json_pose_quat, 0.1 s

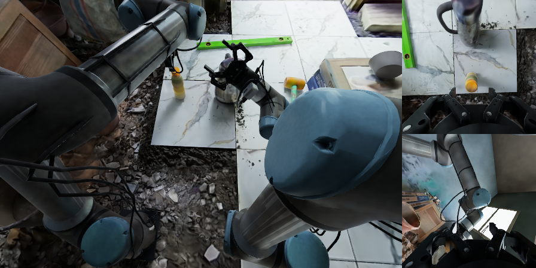R 540 -4 369, 30 81 50, 35 -58 73, 88. L 663 161 214, 0 0 -100, -100 3 0, 88. Camera 79 -2 752, 42 5 -90, 5 -100 -3
{"right": {"position": [0.540, -0.004, 0.369], "rotation": [0.089, -0.221, -0.449, -0.861], "gripper": 0.088}, "left": {"position": [0.663, 0.161, 0.214], "rotation": [0.001, -0.695, 0.719, -0.001], "gripper": 0.088}}

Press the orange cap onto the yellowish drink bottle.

{"done": true}
